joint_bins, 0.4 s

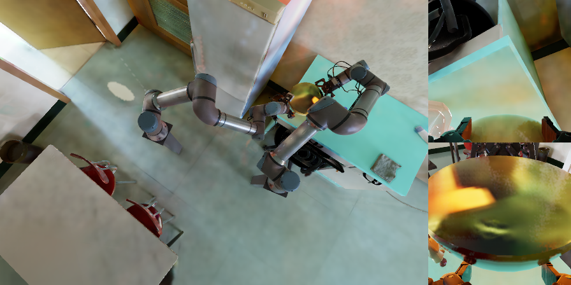R joints 70 -39 56 -63 -75 17, 635 -464 86, -53 47 -71, 67 75 -1, 87. L joints 18 -36 71 -164 -69 -22, 492 -339 82, 52 -46 -72, 67 75 0, 88. Camera -171 -55 1366, 18 8 -98, 39 -92 0

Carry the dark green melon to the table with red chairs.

129 126 130 127 127 128 255 127 126 131 127 128 127 255
